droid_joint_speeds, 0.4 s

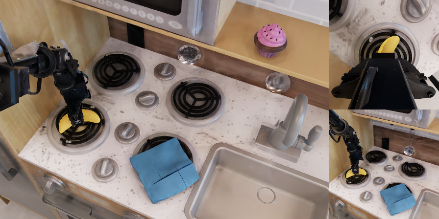R joints 20 41 -1 0 48 67, 365 129 52, 0 -2 -100, -73 -68 1, 41. Camera 33 -215 688, 53 23 -82, 40 -92 0

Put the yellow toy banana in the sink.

[0.00, 0.06, -0.01, 0.00, -0.04, 0.00, 0.26]
